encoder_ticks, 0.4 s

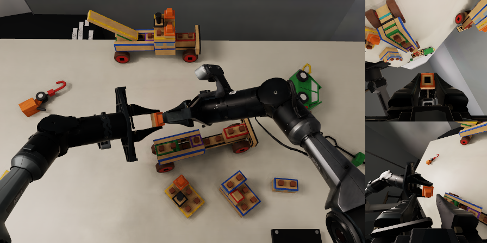R joints 22 100 -75 68 60 -35, 317 16 251, 7 87 -49, 46 -47 -76, 47. L joints -4 88 -52 -83 50 -41, 322 63 218, 35 -85 -40, 89 16 43, 30. Camera 9 5 865, 43 -1 -90, 0 -100 1
2294,3181,1194,2827,2730,1650,47,2001,3045,1461,1101,2622,1579,30

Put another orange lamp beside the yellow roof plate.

2294,3185,1194,2833,2730,1650,47,2002,3040,1457,1100,2624,1578,18
